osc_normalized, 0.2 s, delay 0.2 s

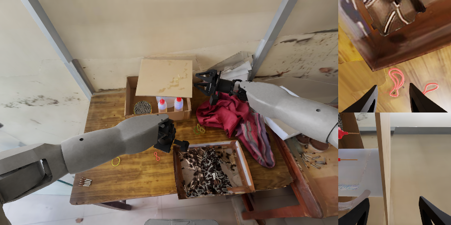R 695 -53 241, 29 96 1, -1 -1 100, 62. L 463 90 35, 0 0 -100, -93 36 0, 38. Base. Head 0 57. Camera 161 60 783, 55 2 -83, 1 -100 -2

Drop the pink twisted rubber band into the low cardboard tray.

[-0.068, -0.094, -0.055, -0.012, 0.019, 0.018, -0.56, 0.019, 0.001, -0.019, 0.003, -0.005, 0.004, 0.13, 0.000, 0.000, 0.000, 0.000, 0.000]
